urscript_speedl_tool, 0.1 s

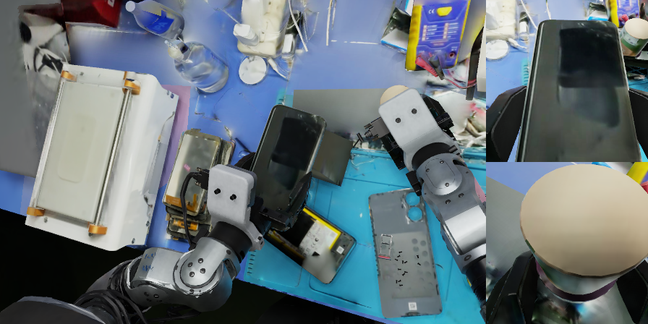R -86 709 181, -35 58 73, 91 2 42, 51. L -227 599 95, 33 54 78, 92 -1 -38, 74. Camera 718, -41 90 16, 91 42 0

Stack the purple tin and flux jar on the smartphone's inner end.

speedl(in_tool([0.065, -0.010, -0.037, 0.00, 0.00, 0.00]), a=5) # right
rq_move(220) # right
speedl(in_tool([0.000, 0.000, 0.000, 0.00, 0.00, 0.00]), a=5) # left
rq_move(152) # left
